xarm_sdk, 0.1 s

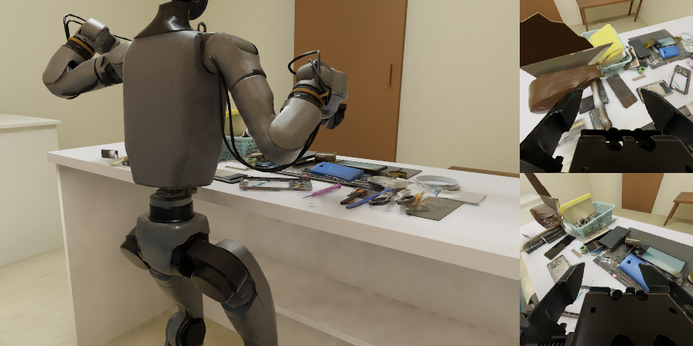R 237 -163 140, 60 64 -47, 66 -73 -15, 82. L 163 277 227, 74 -32 -59, -38 -93 2, 82. Camera -566 -657 234, 76 61 -22, 62 -78 0
right.set_servo_cartesian([236.8, -162.7, 139.5, -162.1, -60.3, 26.4])
right.set_gripper_position(850)
left.set_servo_cartesian([163.2, 277.0, 227.5, 178.0, -53.7, -20.6])
left.set_gripper_position(850)

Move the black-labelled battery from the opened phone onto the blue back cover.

right.set_servo_cartesian([242.8, -104.2, 133.4, -159.2, -60.0, 33.3])
